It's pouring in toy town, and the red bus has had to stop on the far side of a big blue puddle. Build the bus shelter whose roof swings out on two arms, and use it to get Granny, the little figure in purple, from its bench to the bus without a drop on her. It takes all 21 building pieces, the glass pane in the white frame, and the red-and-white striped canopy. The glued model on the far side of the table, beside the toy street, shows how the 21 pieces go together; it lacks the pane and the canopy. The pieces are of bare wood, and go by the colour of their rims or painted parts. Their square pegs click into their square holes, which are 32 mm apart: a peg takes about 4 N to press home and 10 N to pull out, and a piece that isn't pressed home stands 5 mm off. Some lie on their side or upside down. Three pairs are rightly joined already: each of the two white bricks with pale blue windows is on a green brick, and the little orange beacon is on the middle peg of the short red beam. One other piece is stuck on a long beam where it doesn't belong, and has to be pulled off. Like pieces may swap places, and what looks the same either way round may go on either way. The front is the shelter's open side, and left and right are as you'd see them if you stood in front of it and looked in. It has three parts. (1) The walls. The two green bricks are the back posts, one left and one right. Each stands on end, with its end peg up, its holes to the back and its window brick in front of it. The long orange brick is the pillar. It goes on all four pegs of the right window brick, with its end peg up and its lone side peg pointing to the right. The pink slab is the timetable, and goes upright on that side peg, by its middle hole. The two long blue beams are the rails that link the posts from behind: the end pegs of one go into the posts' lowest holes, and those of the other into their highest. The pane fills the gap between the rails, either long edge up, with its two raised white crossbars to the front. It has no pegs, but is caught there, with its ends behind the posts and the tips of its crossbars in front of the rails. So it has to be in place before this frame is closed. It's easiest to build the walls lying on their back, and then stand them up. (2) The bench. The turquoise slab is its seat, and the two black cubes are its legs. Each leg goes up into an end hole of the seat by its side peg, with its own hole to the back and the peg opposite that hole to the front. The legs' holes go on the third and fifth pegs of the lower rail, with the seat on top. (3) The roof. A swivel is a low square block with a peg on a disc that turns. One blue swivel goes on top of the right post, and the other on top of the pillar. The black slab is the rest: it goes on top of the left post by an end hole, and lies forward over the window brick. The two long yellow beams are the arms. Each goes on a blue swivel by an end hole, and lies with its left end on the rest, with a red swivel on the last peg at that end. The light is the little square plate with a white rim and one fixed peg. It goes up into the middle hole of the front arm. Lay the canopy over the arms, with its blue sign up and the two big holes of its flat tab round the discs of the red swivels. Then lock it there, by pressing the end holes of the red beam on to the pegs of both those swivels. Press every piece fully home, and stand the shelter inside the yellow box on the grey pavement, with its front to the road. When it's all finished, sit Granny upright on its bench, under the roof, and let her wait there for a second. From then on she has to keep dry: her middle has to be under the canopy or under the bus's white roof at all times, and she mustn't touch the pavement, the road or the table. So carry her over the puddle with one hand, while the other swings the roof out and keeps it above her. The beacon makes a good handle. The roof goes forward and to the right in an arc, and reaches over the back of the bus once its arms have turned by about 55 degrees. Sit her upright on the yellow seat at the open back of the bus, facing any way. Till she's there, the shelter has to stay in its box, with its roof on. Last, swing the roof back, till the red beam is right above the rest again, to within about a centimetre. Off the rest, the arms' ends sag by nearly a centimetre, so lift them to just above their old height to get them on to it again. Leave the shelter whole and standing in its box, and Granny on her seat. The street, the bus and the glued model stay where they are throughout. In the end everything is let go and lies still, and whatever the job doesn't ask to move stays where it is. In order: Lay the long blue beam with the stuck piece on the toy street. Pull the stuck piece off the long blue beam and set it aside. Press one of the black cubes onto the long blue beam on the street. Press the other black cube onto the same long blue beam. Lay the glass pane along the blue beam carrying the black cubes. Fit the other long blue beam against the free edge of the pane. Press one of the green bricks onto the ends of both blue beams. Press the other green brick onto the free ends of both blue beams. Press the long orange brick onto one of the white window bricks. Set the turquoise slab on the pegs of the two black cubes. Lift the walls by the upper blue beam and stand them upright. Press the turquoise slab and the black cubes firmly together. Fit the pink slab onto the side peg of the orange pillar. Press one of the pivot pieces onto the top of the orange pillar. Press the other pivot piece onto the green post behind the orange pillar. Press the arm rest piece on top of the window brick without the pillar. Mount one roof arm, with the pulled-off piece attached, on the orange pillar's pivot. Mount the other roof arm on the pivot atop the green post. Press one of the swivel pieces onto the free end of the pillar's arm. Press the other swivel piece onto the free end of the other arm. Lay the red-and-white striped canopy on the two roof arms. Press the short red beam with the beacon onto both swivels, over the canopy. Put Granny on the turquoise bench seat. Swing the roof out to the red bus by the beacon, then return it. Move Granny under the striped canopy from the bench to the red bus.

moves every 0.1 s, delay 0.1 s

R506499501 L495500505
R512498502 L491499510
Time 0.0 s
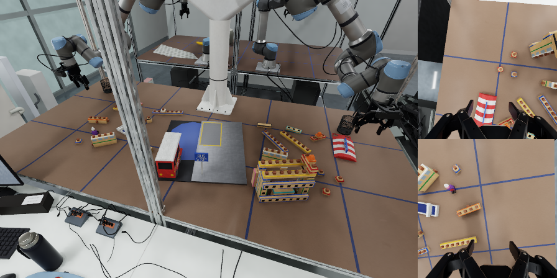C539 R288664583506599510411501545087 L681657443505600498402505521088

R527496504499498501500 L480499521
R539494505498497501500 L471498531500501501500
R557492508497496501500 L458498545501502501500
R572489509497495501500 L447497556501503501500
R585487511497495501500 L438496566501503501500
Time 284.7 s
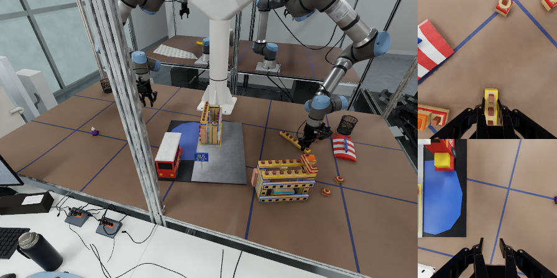C539 R402677548500600499401500510045 L638712482500600500412500453032

L489468502500501501490
L476463504500503501490
L464461506500505500490
L448456509500507500490
L435451511500509500490
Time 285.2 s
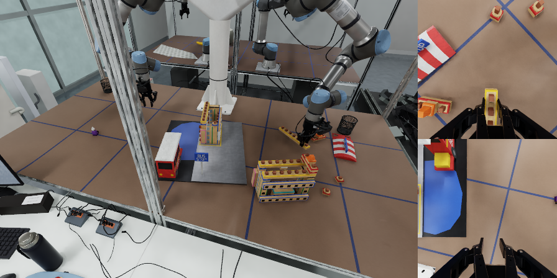C539 R402677548500600499401500510045 L634703482500600500411500455032

L423447512500510500490
L417444513500511500490
L413442514500511500490
L412441514500512500490
L411441515500512501490
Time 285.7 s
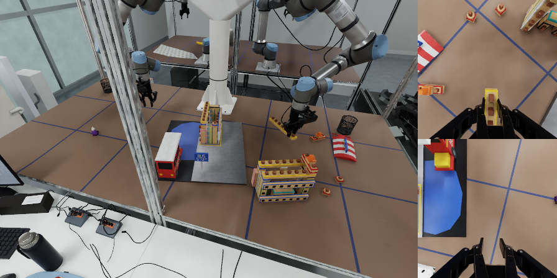C539 R402677548500600499401500510045 L612688486500600500407500464032

L411440515500512501490
L409444515500512501490
L407447516500512500490
L404457516500513500490
L401466517500513500490
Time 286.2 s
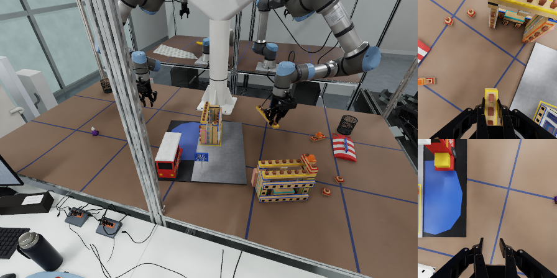C539 R402677548500600499401500510045 L585671490499600500403499476032

L398479517500514500490
L396489518500514500490
L395499517500514500490
L395505517500514500490
L395508517500513500490
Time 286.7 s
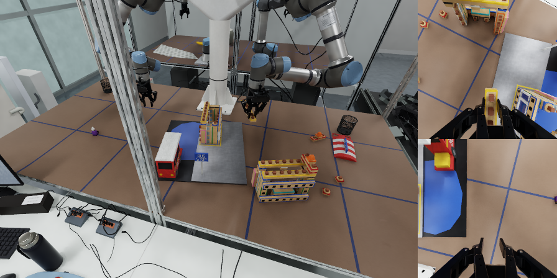C539 R402677548500600499401500510045 L554665494499600500401499490032

L396509517500513500490
L403509517500512500490
L410508516500512500490
L423507514500510500490
L434506512500509500490
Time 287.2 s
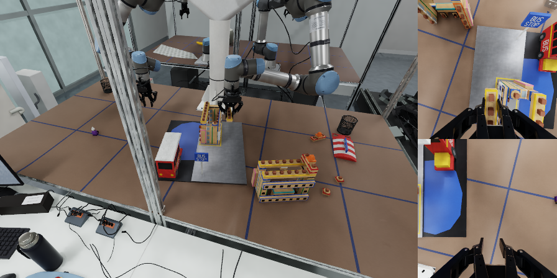C539 R402677548500600499401500510045 L525668499499600500400499503032

L450505509500507500490
L462504507500505500490
L476502505500503500490
L485501503
L492500502
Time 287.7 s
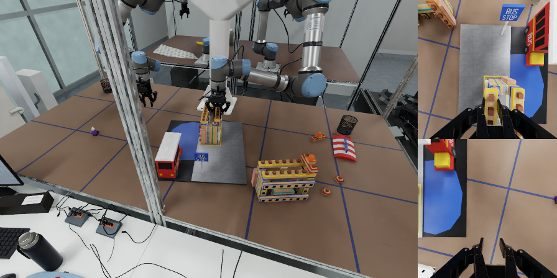C539 R402677548500600499401500510045 L510669502499600500400499509032

L495500502
L497500502
L498500501
hold
hold
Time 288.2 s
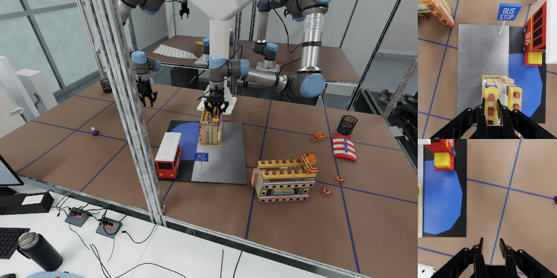C539 R402677548500600499401500510045 L509669502499600500400499510032

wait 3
L499501500500500499490
L497502499499501497490
L497502499
L498502499
hold
hold
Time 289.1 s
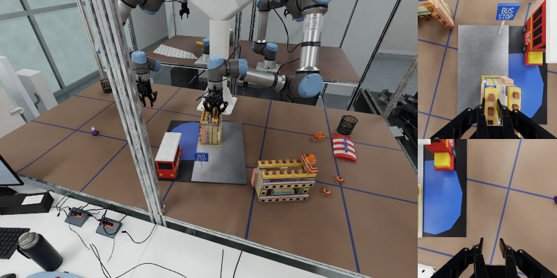C539 R402677548500600499401500510045 L508669502501600499401501511032

hold
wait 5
L500500500
L500501500
hold
hold
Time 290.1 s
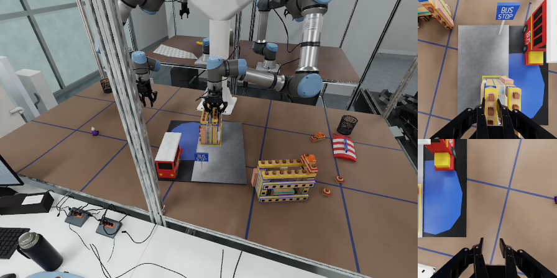C539 R402677548500600499401500510045 L508670502502600499401502511032

hold
L500501500
L500501500
L500502500
L500502500
L500502500
L500503500
L500503500
L500503500
L500503500
L500503500
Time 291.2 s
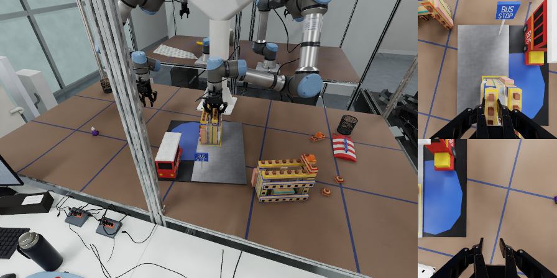C539 R402677548500600499401500510045 L508671502502600499401502511032

L500502500
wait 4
L500501500
L500502500
L501503500
L501503500
L501504500
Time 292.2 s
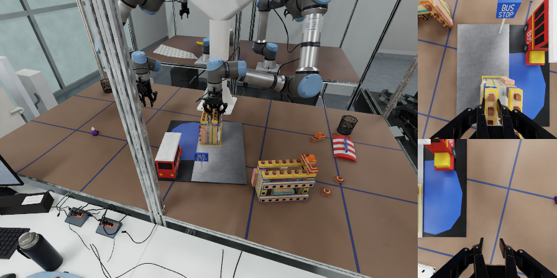C539 R402677548500600499401500510045 L508672502502600499401502511032

L501504500
L501503500
L501503500
L501503500
L501503500
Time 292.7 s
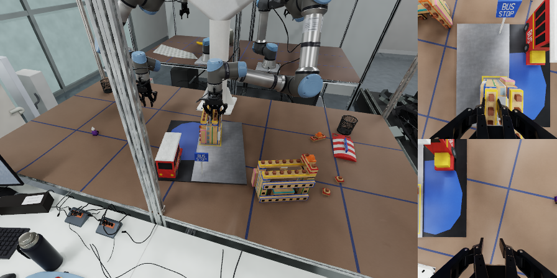C539 R402677548500600499401500510045 L508672502502600499401502511032

L501503500
L501503500
L502503500
L502503500
L501502501
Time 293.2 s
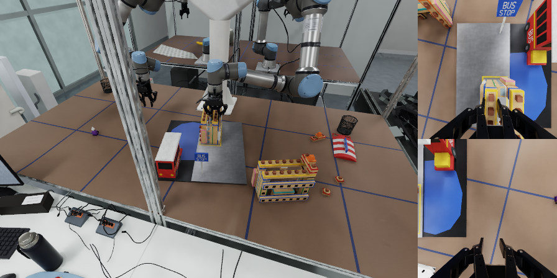C539 R402677548500600499401500510045 L508673502502600499401502511032

L500500500
hold
L500499500
L501498500
L501497500
L501496500
L501496500
L501496500
L500497500
L500497500
L499497500
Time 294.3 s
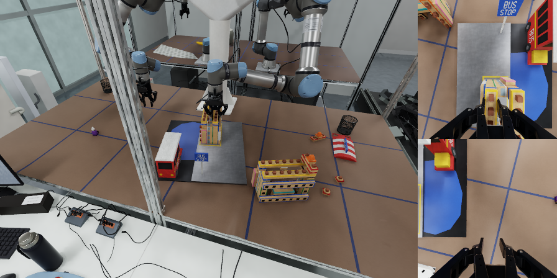C539 R402677548500600499401500510045 L508673502502600499401502511032

L499497500
L499497500
L499497500
L499498499
hold
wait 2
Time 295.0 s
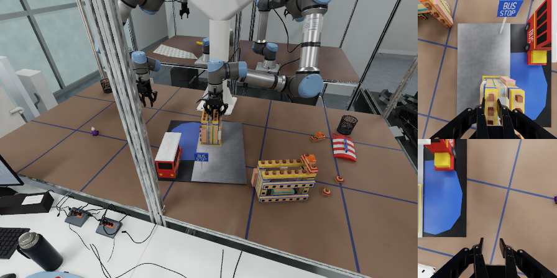C539 R402677548500600499401500510045 L508673502502600499401502511032

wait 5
L500501500500500500515
L501501500500500500515
L500501500500500500515
L501500501500500500515
L501501501500500500514
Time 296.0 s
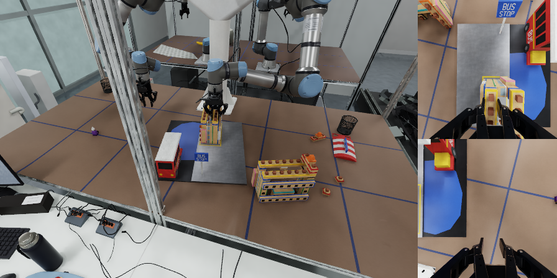C539 R402677548500600499401500510045 L508672502501600499401502511039

hold
hold
hold
hold
hold
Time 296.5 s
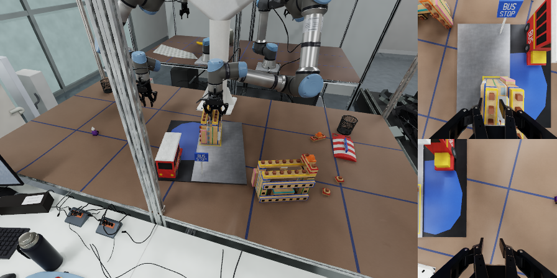C539 R402677548500600499401500510045 L508673502502600499401502511046

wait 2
L499492500
L499485500
L501473499
L502462499500499500500
L512461498500497500508
L521462498500495501508
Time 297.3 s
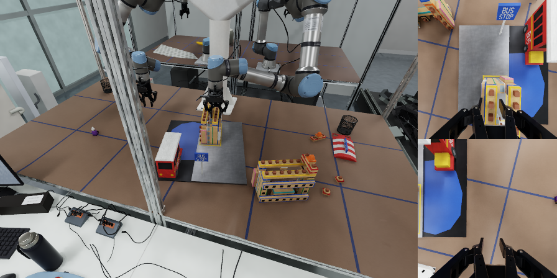C539 R402677548500600499401500510045 L509668502502600499401502511046

L538466497500491501508
L552470495501487501508
L571474490501483501500
L584476485501479501500
L593482475501477501500
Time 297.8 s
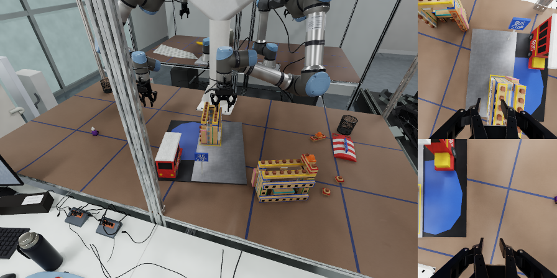C539 R402677548500600499401500510045 L521658501501600500400501501055

L598486467500475501500
L600491460500474501500
L600494455500474501500
L599496452500474500500
L599497450500474500500
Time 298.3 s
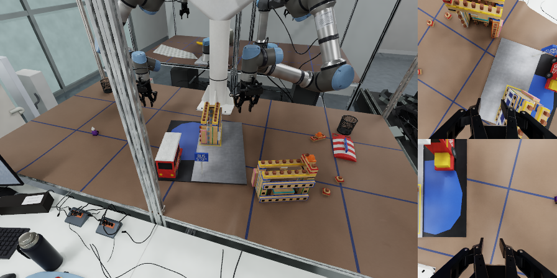C539 R402677548500600499401500510045 L549654491500600500403500476055

L597498447500474500500
L596498444500474500500
L593499438500474500500
L591500433500474500500
L587500429500475500500
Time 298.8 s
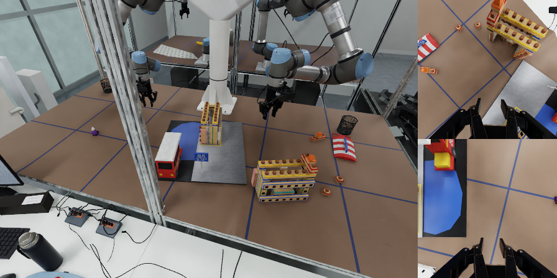C539 R402677548500600499401500510045 L578654475500600500413500451055

L585500426500475500500
L583500424500475500500
L583500423500476500500
L580504424500476500500
L577509425500477500500
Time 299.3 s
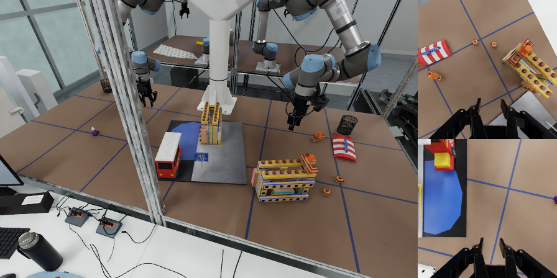C539 R402677548500600499401500510045 L603654452500600500428500430055

L569522429500479500500
L562533431500481501500
L553551435500484501500
L546565438500485501500
L540576441500487500500
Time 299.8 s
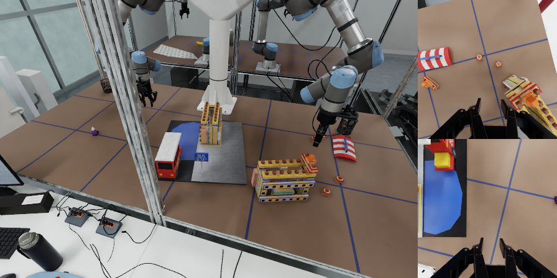C539 R402677548500600499401500510045 L622662431500600500444500417055

L536583444500488500500
L532582449500489500500
L529579453500490500500
L525568460500491500500
L521559465500493500500
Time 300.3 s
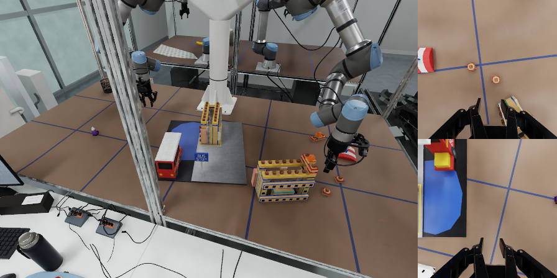C539 R402677548500600499401500510045 L633685415500600500455500411055

L516545474500495500500
L512534480500496500500
L507522487
L504513492
L502507495
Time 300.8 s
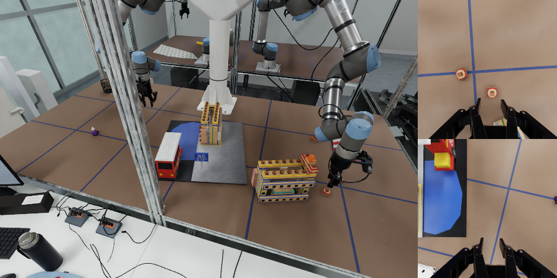C539 R402677548500600499401500510045 L637699407500600500460500408055

L501503497
hold
hold
hold
hold
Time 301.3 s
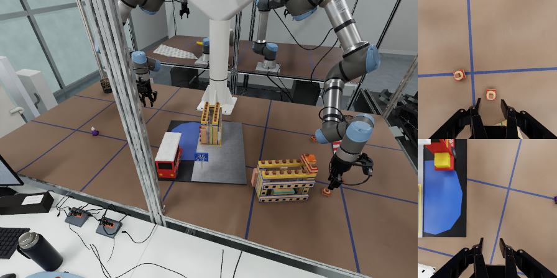C539 R402677548500600499401500510045 L638700406500600500461500408055

hold
hold
hold
hold
hold
hold
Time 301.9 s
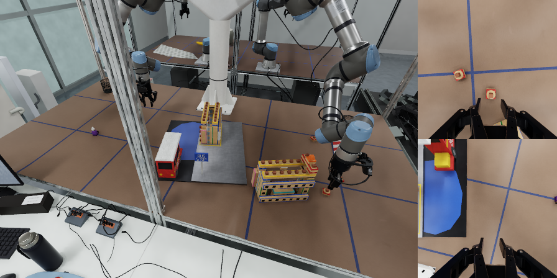C539 R402677548500600499401500510045 L637700406500600500460500408055

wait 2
L500507499
L499513499
L498524498
L496533498
L495533498
L496530499
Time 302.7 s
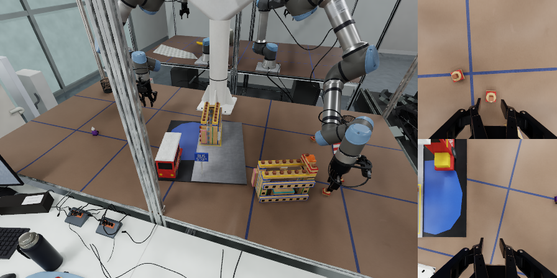C539 R402677548500600499401500510045 L638704406500600500461500408055

L497524500
L498520500
L498514500
L498511500
L498506500500501500460
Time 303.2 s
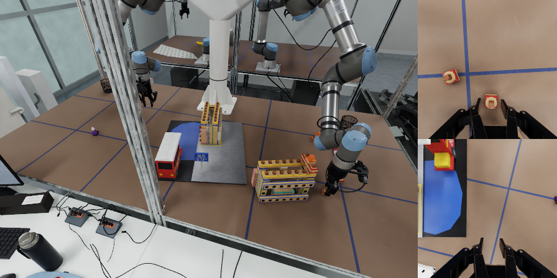C539 R402677548500600499401500510045 L638711405500600500461500408055

L498503501500501500460
L498501501500501500460
L498500501
L498500501500500500460
L498501501500500500470
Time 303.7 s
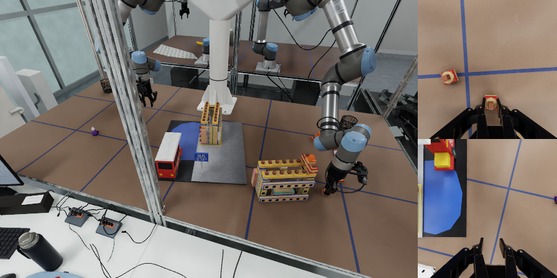C539 R402677548500600499401500510045 L637712405500600500460500408031

L499501501500500499470
L499501501500500499470
L499501501
hold
hold
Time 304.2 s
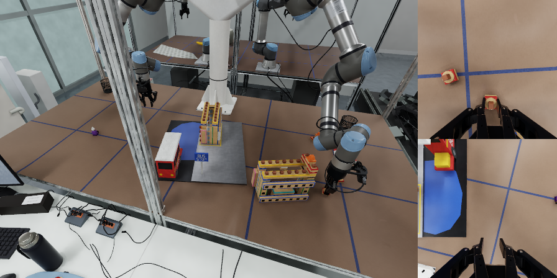C539 R402677548500600499401500510045 L637712405500600500460500408031

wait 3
L499494500
L499487500
L500472500
L501457499
L501437499
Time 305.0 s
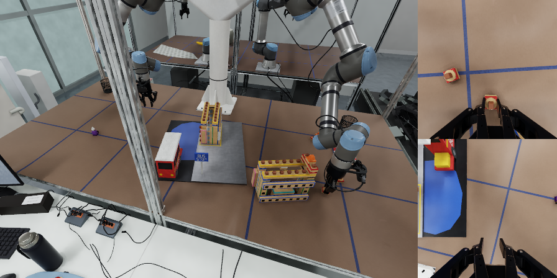C539 R402677548500600499401500510045 L637709406501600500460500408031

L501422499
L501408499
L501399499
L500399502
L498401504500501501490
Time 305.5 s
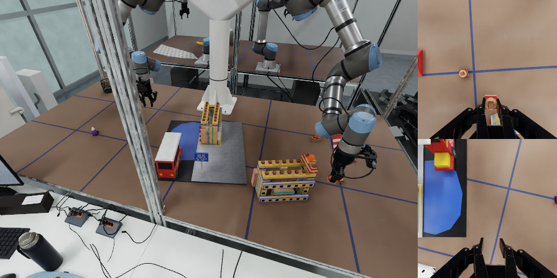C539 R402677548500600499401500510045 L636687406501600500460500408031

L491413511500502501490
L485425517500504501490
L475442527500507501490
L466455535500509500490
L453470547500512500490
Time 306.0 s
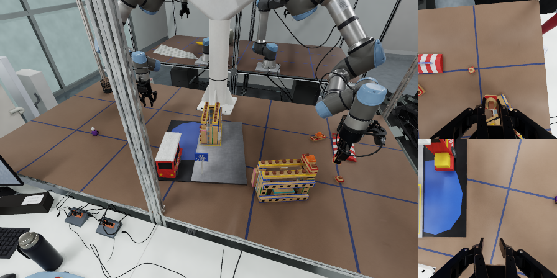C539 R402677548500600499401500510045 L633662409500600500457500410031

L443482557500515500490
L434490566500517500490
L429495572499518500490
L426497575499519500490
L425498577499519500490
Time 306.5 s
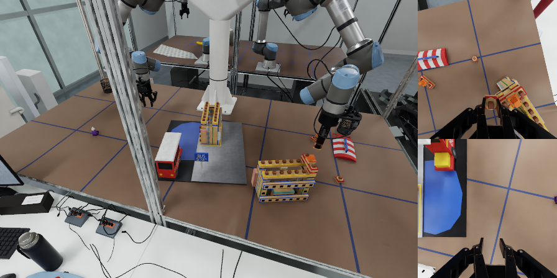C539 R402677548500600499401500510045 L616656427500600500444500417031

L424499577500520500490
L423499577500520500490
L423499577500520501490
L423499578500520501490
L423499578500519501490
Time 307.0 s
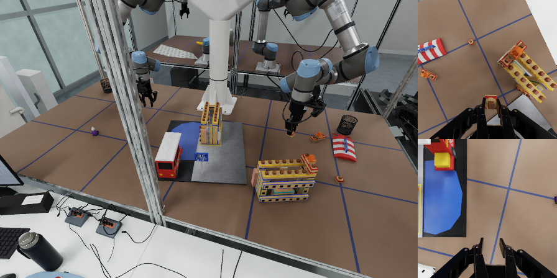C539 R402677548500600499401500510045 L593656450501600499428500431031

L423499578500519500490
L422499577499519500490
L422499577499520500490
L422499577499520500490
L422499577500520501490
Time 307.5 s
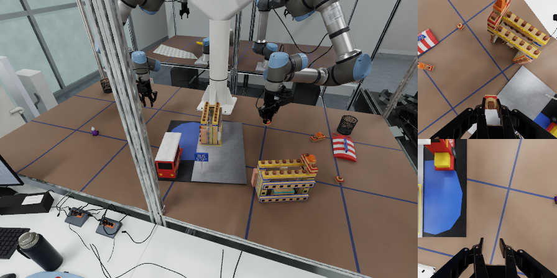C539 R402677548500600499401500510045 L570656473501600499415500447031

L422499577500520501490
L422498578500520501490
L422498578500520500490
L422498578500520500490
L421499578500520500490
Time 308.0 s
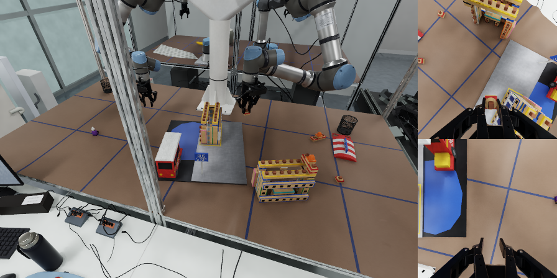C539 R402677548500600499401500510045 L547657497500600499406500466031

L421499578500520500490
L421499578500520501490
L421499577499520501490
L423499576499519500490
L424499574499519500490
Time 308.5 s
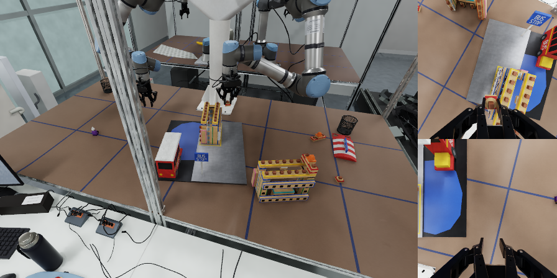C539 R402677548500600499401500510045 L523656520500600499401500486031

L431499568500517500490
L437499562500516500490
L447503552500513500490
L455506543500511500490
L467516532500508500490
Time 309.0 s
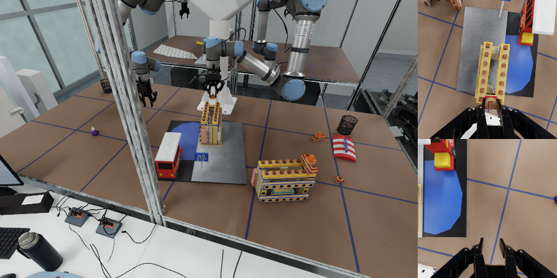C539 R402677548500600499401500510045 L504656540500600498400500503031

L476524522500506500490
L485526514500503500490
L491526507
L495519503
L498513501
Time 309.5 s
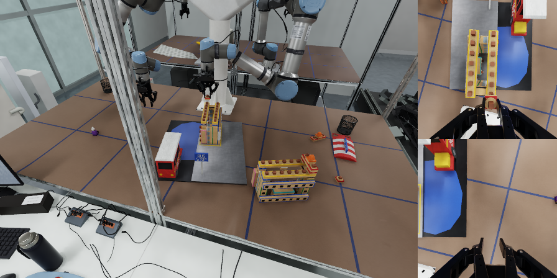C539 R402677548500600499401500510045 L497662547500600498400500509031

L498508500
L499504499
L499503499
L499502499
hold
